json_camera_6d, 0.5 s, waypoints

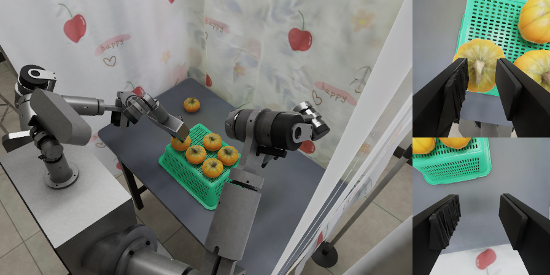R 213 75 1025, -11 50 86, 82 -45 37, 47. L -107 -5 1170, 23 37 90, 80 45 -39, 31. Camera 1065, 0 -65 -76
{"right": {"position": [0.213, 0.075, 1.025], "rotation": [-0.566, -0.745, 0.353, 0.816, -0.447, 0.366], "gripper": 0.047}, "left": {"position": [-0.107, -0.005, 1.170], "rotation": [0.547, -0.814, 0.194, 0.805, 0.447, -0.391], "gripper": 0.031}}

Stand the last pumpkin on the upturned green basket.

{"right": {"position": [0.213, 0.074, 1.025], "rotation": [-0.566, -0.745, 0.353, 0.816, -0.447, 0.366], "gripper": 0.046}, "left": {"position": [-0.108, -0.035, 1.138], "rotation": [0.547, -0.815, 0.194, 0.805, 0.447, -0.391], "gripper": 0.046}}
